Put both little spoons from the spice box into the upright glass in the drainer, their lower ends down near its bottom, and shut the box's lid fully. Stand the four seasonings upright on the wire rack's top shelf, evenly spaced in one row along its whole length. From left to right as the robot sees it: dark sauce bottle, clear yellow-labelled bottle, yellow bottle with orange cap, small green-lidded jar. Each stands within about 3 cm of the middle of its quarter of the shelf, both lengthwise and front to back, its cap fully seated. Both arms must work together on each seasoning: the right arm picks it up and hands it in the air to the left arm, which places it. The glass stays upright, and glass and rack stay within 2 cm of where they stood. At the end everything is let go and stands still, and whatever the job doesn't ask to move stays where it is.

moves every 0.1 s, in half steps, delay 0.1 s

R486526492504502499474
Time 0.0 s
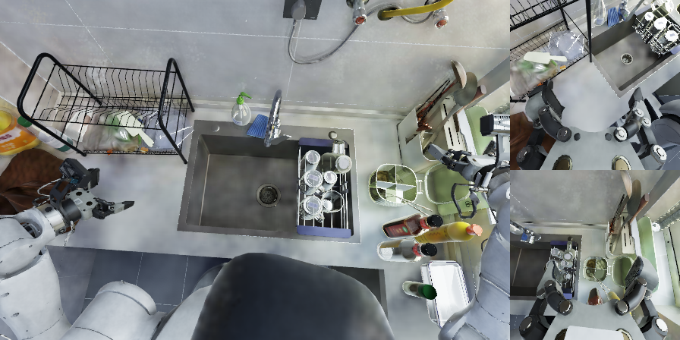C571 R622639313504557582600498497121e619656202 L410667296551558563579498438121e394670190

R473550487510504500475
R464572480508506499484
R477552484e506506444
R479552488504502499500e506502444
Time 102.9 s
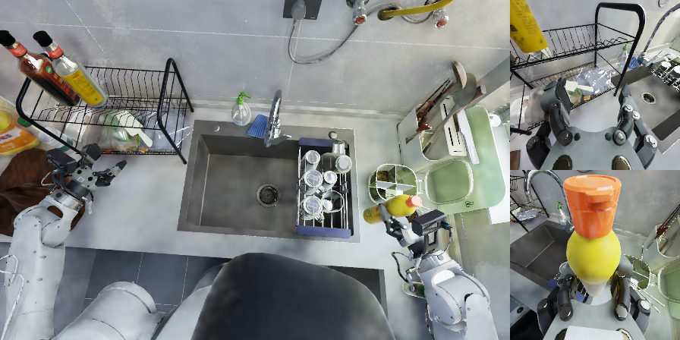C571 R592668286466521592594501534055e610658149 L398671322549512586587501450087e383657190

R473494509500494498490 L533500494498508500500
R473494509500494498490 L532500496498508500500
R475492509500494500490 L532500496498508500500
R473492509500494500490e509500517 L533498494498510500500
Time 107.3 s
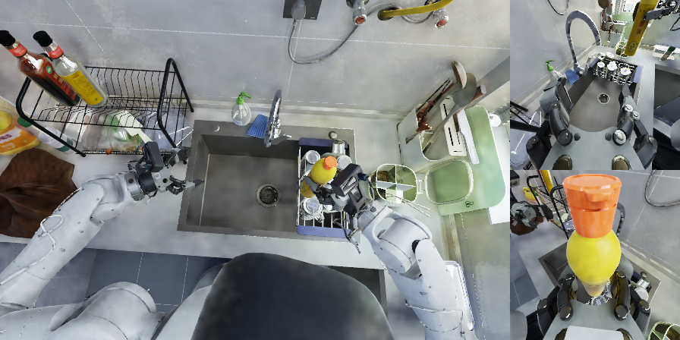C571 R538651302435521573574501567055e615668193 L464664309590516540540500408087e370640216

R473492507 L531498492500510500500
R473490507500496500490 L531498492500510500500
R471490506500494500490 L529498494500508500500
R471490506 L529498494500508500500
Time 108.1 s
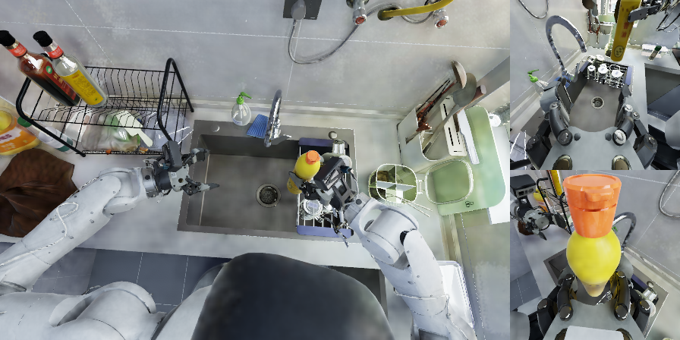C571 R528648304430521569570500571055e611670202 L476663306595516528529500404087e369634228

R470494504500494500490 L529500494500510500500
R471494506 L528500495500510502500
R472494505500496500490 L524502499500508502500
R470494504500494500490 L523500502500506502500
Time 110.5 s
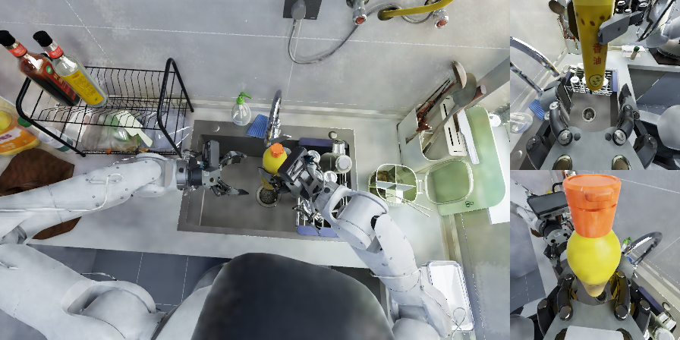C571 R508645306423521561562500578055e602673218 L498661301599516506506500400087e380613257

R490500500 L507500505
R490502502500498498490 L505500507
R492500501 L501502508
R496500501 L500502508
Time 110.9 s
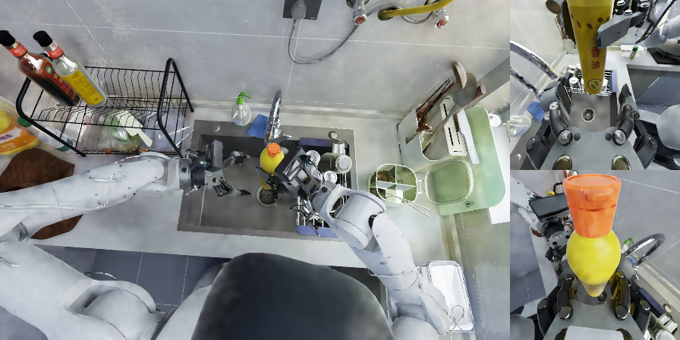C571 R507644306423521560562500579055e601672219 L500661300599516504504500400087e381612259

L498502509
L498502509
L498502509
L498502509
L497500507
L499500504
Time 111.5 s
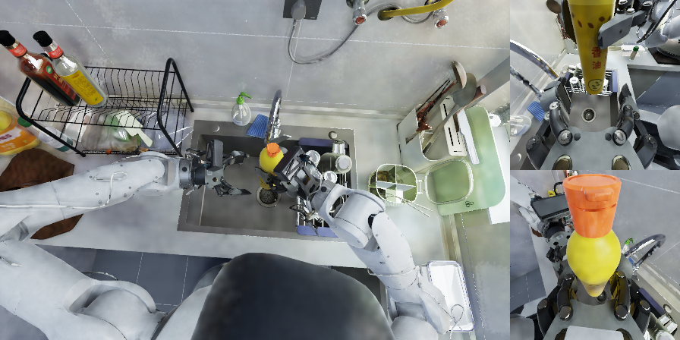C571 R506644306423521560561500579055e601672219 L500661301599516504505500400087e381612259

hold
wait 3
R490500500 L504500499
R480500500 L508500500
R477498498 L510500500
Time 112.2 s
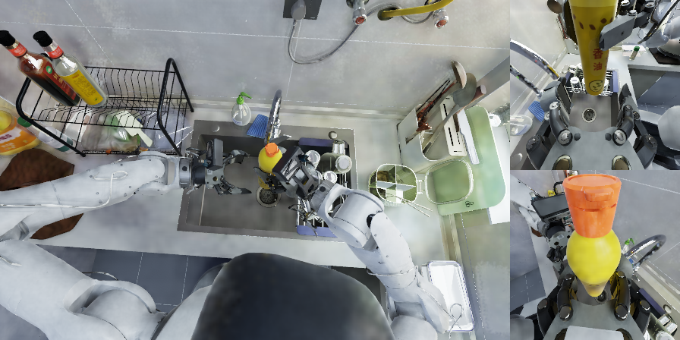C571 R505645306423521560561500579055e600672220 L500661301599516505505500400087e381612260

R479498498 L510502498
R482498499 L510500500
R482498499 L508500499
R488500500 L506500499
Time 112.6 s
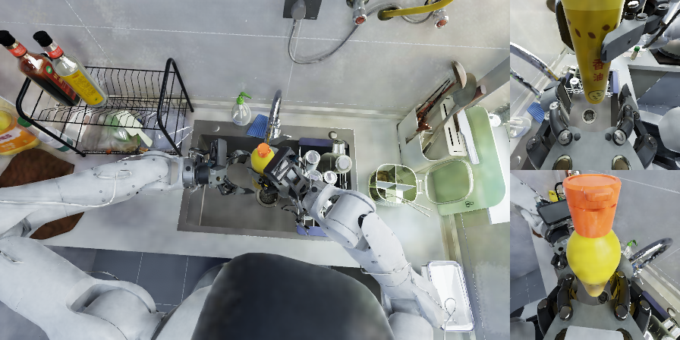C571 R501644306423521560561500579055e598673222 L502661301598517505505500400087e383611261

R490500500 L504500499
R490500500 L506500499
R489500498 L506500501
R490500500 L506500499
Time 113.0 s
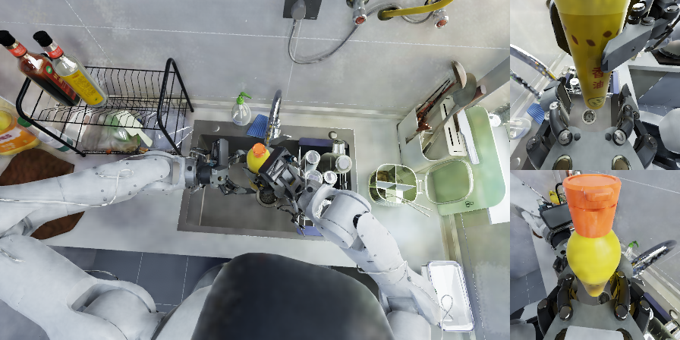C571 R499645306423521560561500579055e597673223 L503661301598517505505500400087e384610262

R490498500 L504500499
R490498500 L504500499
R492500500 L506500499
R492500500 L506500499
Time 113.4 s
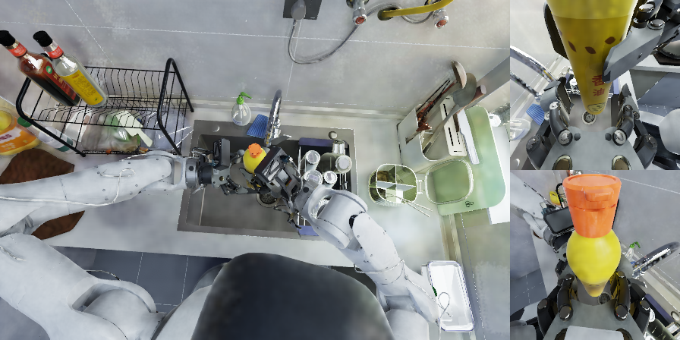C571 R497644306423521560561500579055e596673224 L504661302598517505505500400087e384610263

R492500500 L506500499
R490500500 L504500499
R490500500 L504500499
R492498500 L504500501
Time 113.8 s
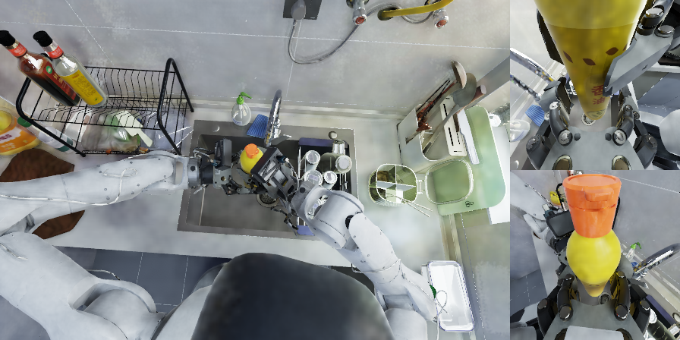C571 R495645305423521560561500579055e595673225 L505661301598517505505500400087e385610264

R494498501 L504500501
R496500501 L504500499
R496500501
L502500500500502500460
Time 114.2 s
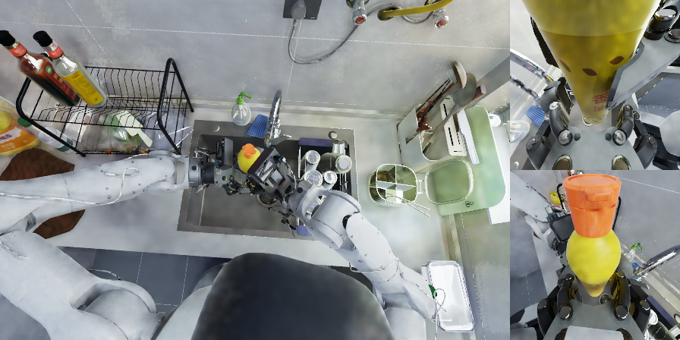C571 R494644305423521560561500579055e594674226 L506661302598517505505500400087e386609264

L502500498500502500460
L500500500500500500460
L500502498500500500460
L500502498500500500460
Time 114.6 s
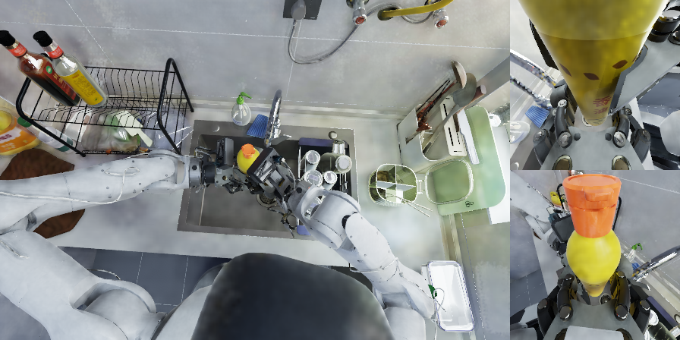C571 R493644305423521560561500579055e594674226 L506661302598517504504500400060e386609265

L500500498500500500460
hold
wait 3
R502500500500500500522
R502500500500500500522
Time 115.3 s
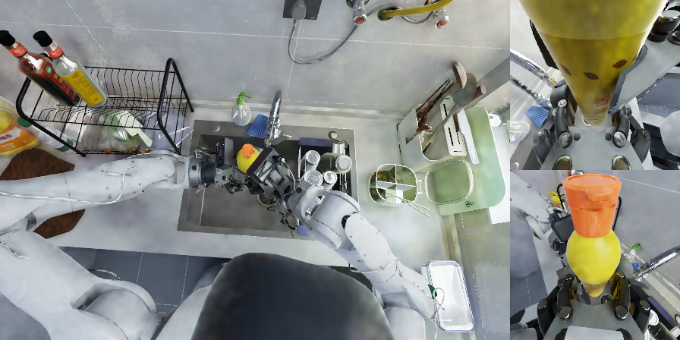C571 R493644305423521560561500579056e594674226 L506661302599517505505500400060e386609265

R500500500500500500518
R498504498 L502498500
R498504498 L502498500
hold
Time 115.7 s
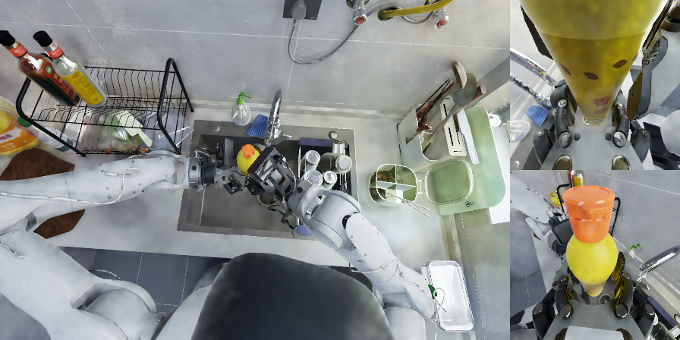C571 R494644306423521560561500579075e594674225 L506662302598517505505500400060e385610264

hold
R509502492 L494498499
R520502486 L488498500
R527502483 L484498499
R527502483 L484498499
R527502483 L484498499
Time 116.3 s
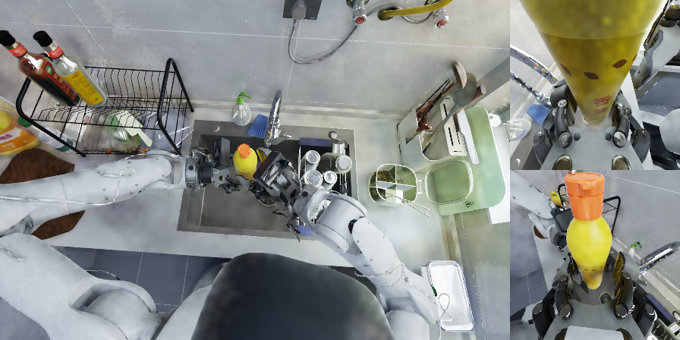C571 R497644303423521560561500579075e597674223 L503661302598517505505500400060e384610263

R527502483 L484500499
R528502485 L483500497500498500490
R524502485 L484500499
R524506489 L482496499500496500490
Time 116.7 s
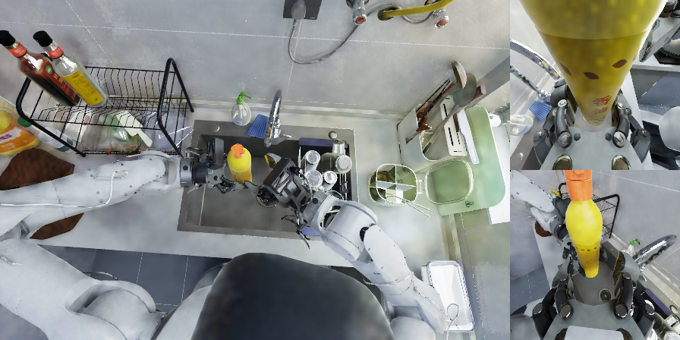C571 R502644299423521560561500579075e600674218 L500661302598517506506500400060e381612259

R527508491498500498500 L478494502500494500490
R531510492 L476490501500492500490
R531508492 L478490500500492500490
R531510492498502498500 L478488500500494500490
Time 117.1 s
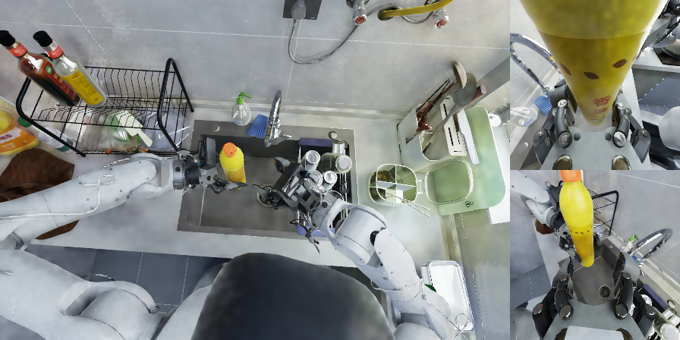C571 R507646297423522559561500579075e604673214 L495660303598517510511500401060e377616253

R529510492 L476490502500494500490
R529508492499502496500 L476490504500492498490
R527508493 L480490502500492498490
R527510493 L480490502502494500490
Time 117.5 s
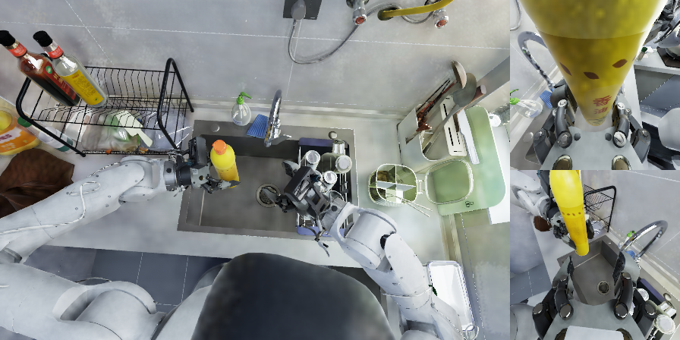C571 R512647296423524560562500579075e607673209 L490659304597517516516499401060e373622245

R529512494498502498500 L478490502502494500490
R529514494 L476490504500494500490
R529512494 L478490504500494500490
R529512494498502498500 L479488506502492500490
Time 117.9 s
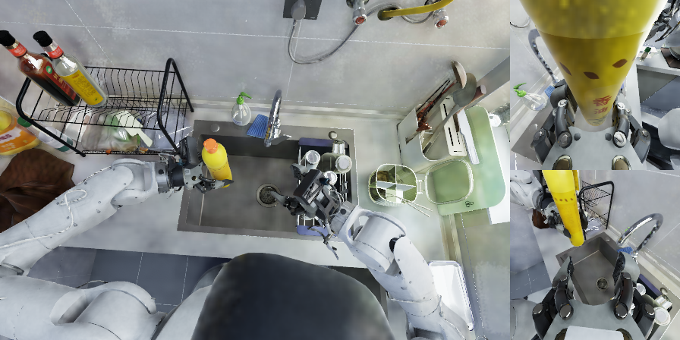C571 R517649295424525560562500578075e610671204 L486658304596518520521499402060e370629237

R532512496 L476490504502494498490
R529512494500502498500 L476492504502494498490
R528514495 L479496506500494500490
R528512495498504498500 L478494504500494500490
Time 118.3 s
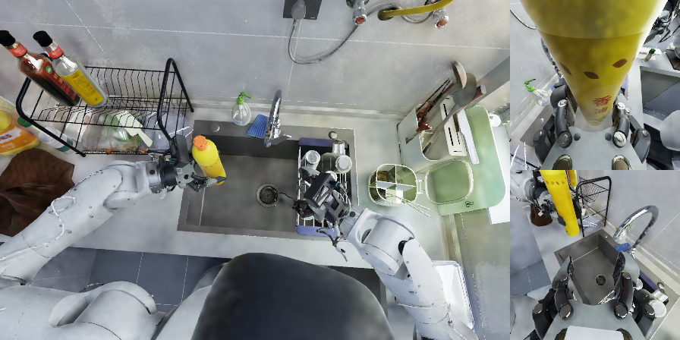C571 R523651294425526561563500578075e613670198 L481656306595517525526500403060e370634231

R528512495 L478494504500494500490
R529512494500502498500 L476494504500494500490
R529514494497502496500 L476494504500494500490
R530514496 L476494504500492500490
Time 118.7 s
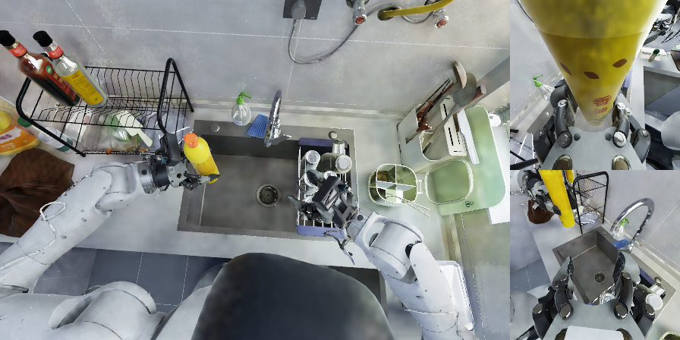C571 R528654292426527562564500577075e615668193 L476655307594517530530500405060e369637226

R530512496500504498500 L478494504500494500490
R532514496 L478494504500494500490
R528514495498502498500 L478496504500494500490
R528512495497504496500 L478496504500494500490
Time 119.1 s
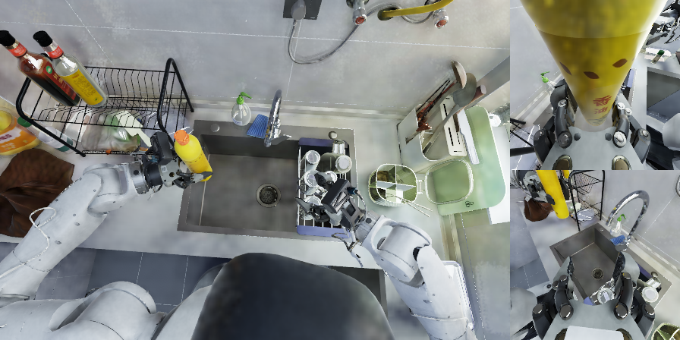C571 R534656291427528563565500576075e617665188 L471654309592517534535500406060e370640221

R530512496 L478494504500494500490
R529512494498504498500 L476492504500492500490
R531512494 L476494504500492500490
R531512494498504498500 L479494506500494500490
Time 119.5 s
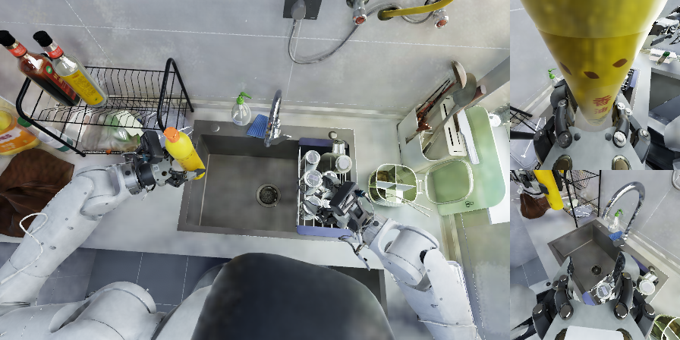C571 R539658290429530564567500574075e619662183 L466653310590517539540500408060e370642217

R532514496 L479494506500494500490
R529514494498504498500 L475494507500494500490
R530514496 L475496507500492500490
R529512494497504496500 L475496509500492500490
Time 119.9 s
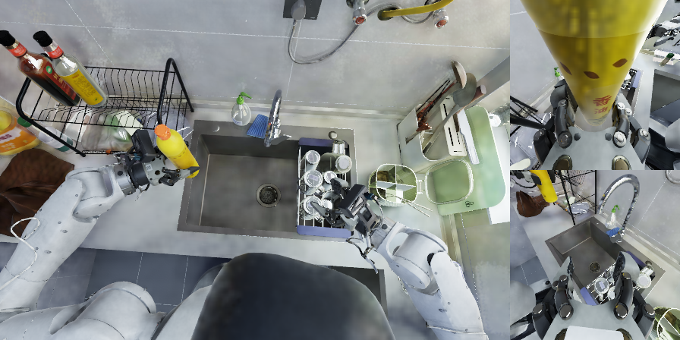C571 R544660289431531565569500573075e621658179 L462652311589517543544500410060e371643213

R531512494497504496500 L475496509498492500490
R529510492498504498500 L475494509498492500490
R529512492498506498500 L474494511500490500490
R531514492497506496500 L474494511500490500490
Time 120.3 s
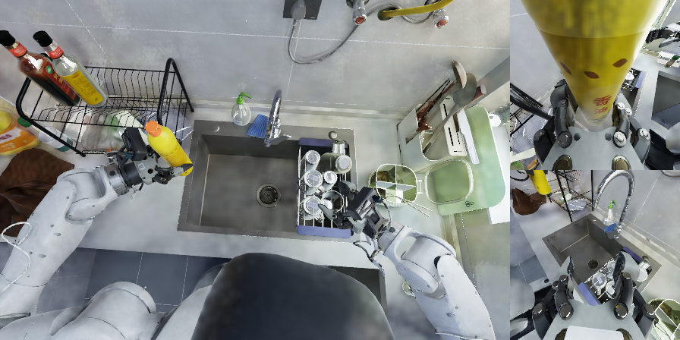C571 R550661288433532567571500571075e623652174 L457650313586517548548500413059e371644210

R531514492 L475494509500492502490
R529514492498504498500 L475494509500492502490
R529514494 L477494508500492500490
R529514491497504496500 L478494510500490500490
